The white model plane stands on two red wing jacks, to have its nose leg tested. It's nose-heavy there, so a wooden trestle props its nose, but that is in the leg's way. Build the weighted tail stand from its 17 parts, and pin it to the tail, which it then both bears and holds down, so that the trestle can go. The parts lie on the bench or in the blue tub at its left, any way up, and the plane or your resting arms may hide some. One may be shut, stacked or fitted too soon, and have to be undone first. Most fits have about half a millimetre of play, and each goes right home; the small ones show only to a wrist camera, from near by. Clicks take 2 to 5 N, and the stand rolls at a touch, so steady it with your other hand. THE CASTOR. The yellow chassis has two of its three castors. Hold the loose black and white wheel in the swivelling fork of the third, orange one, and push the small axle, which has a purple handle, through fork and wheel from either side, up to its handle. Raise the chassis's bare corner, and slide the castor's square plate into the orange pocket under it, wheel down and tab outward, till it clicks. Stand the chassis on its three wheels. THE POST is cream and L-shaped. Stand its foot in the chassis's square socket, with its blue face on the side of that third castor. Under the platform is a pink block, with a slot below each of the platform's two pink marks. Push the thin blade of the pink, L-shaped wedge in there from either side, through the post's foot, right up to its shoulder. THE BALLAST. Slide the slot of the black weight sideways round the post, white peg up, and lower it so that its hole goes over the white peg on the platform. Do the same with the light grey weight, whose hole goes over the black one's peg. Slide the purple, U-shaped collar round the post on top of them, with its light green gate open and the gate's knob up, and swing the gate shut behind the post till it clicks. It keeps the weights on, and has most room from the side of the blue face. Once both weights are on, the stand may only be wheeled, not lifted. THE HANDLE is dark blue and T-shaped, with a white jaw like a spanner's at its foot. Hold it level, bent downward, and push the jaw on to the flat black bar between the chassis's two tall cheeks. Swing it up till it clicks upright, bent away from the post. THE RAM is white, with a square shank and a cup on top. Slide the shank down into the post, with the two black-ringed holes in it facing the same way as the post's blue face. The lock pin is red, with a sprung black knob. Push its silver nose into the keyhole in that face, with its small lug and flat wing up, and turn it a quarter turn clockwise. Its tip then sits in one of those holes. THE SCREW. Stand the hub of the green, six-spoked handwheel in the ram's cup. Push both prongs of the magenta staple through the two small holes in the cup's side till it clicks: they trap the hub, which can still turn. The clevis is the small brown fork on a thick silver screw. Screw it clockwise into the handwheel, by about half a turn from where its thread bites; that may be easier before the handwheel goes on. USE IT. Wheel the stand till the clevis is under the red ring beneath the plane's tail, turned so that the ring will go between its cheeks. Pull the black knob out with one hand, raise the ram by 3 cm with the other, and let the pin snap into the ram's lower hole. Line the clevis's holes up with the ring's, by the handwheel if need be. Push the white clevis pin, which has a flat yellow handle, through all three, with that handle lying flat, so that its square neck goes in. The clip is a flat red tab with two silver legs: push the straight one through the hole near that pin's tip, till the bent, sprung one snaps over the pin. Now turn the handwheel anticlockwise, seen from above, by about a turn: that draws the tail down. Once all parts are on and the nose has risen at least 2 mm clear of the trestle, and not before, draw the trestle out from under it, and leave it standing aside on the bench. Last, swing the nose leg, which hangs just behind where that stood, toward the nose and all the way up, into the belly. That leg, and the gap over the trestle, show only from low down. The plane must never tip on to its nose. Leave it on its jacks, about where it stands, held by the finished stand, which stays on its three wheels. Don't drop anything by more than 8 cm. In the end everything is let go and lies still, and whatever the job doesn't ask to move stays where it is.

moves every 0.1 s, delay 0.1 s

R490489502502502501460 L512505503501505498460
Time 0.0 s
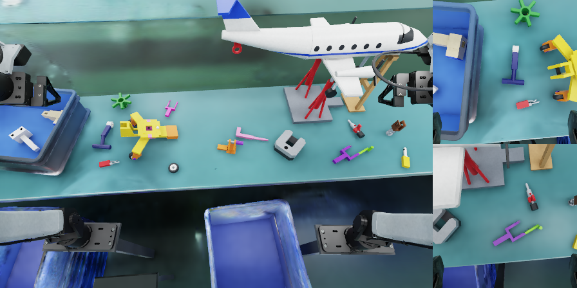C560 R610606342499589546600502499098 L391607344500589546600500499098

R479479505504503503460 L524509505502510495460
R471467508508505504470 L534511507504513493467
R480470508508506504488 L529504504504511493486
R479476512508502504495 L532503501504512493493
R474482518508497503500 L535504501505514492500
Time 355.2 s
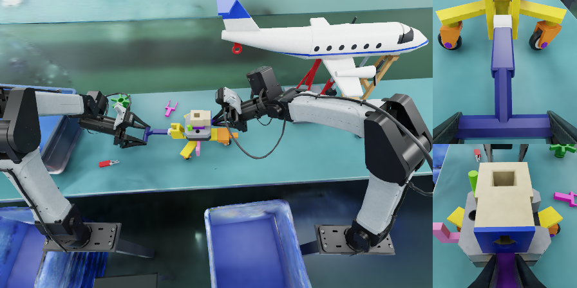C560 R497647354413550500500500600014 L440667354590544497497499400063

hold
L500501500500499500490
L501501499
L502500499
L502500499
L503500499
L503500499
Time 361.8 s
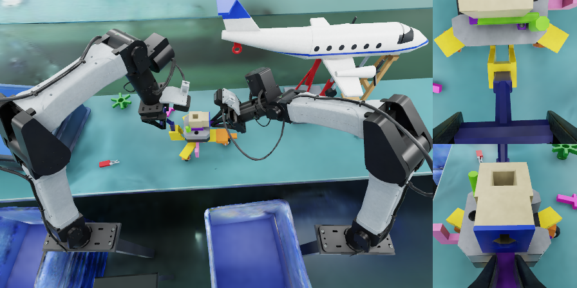C560 R496647353413549499499500600014 L461639352514599500499500400064

L504497508
L504497507
L503497506
L502497504
L501497502
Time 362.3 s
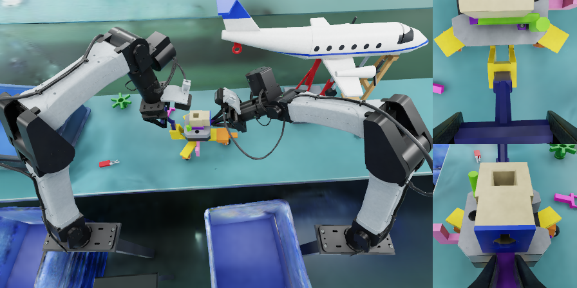C560 R497647354413549500500500600014 L462639353514599499499499400064

L501498501
L501498501
L501498501
L501498501
hold
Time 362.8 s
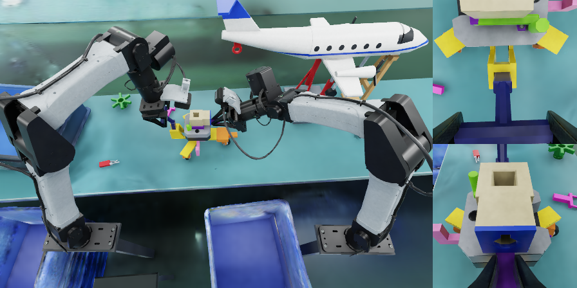C560 R497647354413549500500499600014 L462639353515599499500499400064

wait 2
R501500500 L500499500500500500490
R502500501499500500490
L500499499500500500514
L500499499500500500511
L498501499500500501506
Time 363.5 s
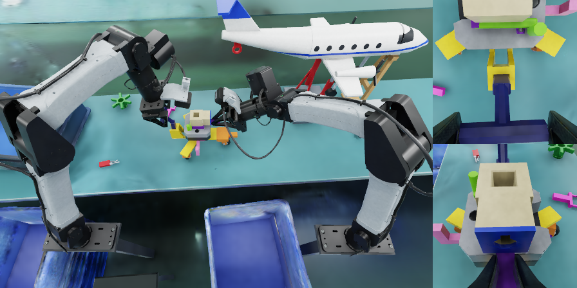C560 R497647354413550501500499600014 L463638353518598499499499400071

L491507501500499505500
L488508503501499507500
L488508503501499507500
L488507503502499507522
R499499498 L489507502501499506522
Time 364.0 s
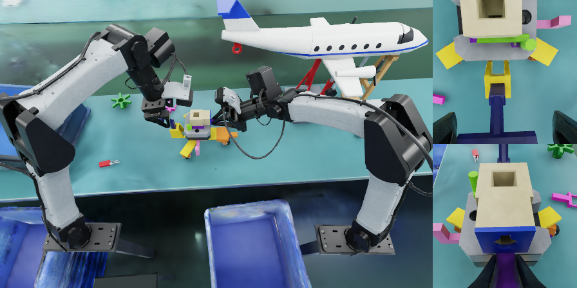C560 R497647354413550501500499600014 L465637353521598498499498400079

R499500498 L491507501500499505510
L494504500500499503500
L496503499
L498502499
hold
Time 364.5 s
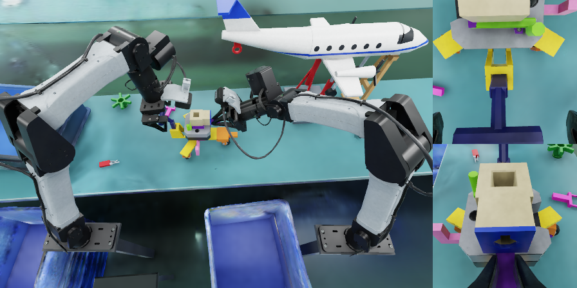C560 R497647354413550501500499600014 L462639353516599499500499400096

L501498500
L490487500
L480477500500500500500
L482476501
L486473507504500497500
L487474507504500497500
